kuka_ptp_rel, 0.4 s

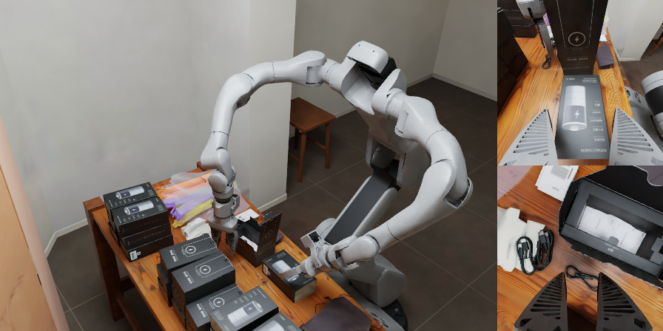R joints 40 -24 -126 -74 -52 53 22, 493 -144 55, 0 -1 -100, -50 86 -1, 59. L joints -48 66 149 -109 -43 -8 -24, 363 110 96, 2 -66 -75, -100 -4 0, 113. Base. Head 0 49. Camera 1180 1017 1353, -47 -68 -56, -83 56 0

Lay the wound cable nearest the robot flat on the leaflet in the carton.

R: PTP_REL {A1 -1.46, A2 -0.71, A3 0.70, A4 1.58, A5 11.27, A6 -3.71, A7 9.24}
R: GRIP(73.9)
L: GRIP(114.5)
